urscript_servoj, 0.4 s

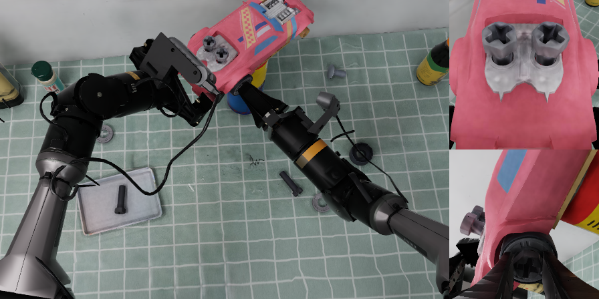R joints 30 103 -48 -7 -51 71, 426 -25 229, 81 59 0, 23 -31 -92, 20. L joints -14 107 -93 -46 47 63, 454 60 247, 44 -62 -64, -81 -58 0, 93. Camera 91 49 953, 32 -3 -95, -10 -100 0
servoj([0.5209, 1.7895, -0.8385, -0.1190, -0.8935, 1.2381]) # right
rq_move(204) # right
servoj([-0.2386, 1.8640, -1.6168, -0.8075, 0.8177, 1.0909]) # left
rq_move(18) # left

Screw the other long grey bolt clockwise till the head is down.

servoj([0.5044, 1.7920, -0.8414, -0.1730, -0.8973, 2.0400]) # right
rq_move(208) # right
rq_move(45) # left
